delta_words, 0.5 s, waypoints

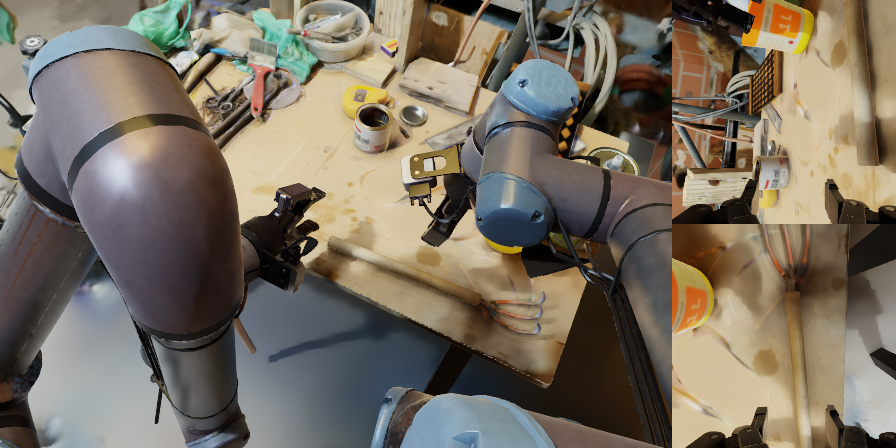R 192 711 495, -17 98 11, -49 1 -87, 50. L 8 752 546, 58 35 74, -14 93 -34, 56. Camera 861, 5 82 57, 100 -6 0

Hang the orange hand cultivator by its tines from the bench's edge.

R left 19 down 58 near 2 tipnear 1 ccw 6 tipright 1 close 6 L right 14 up 39 near 30 tipaway 17 cw 13 tipright 21 close 8
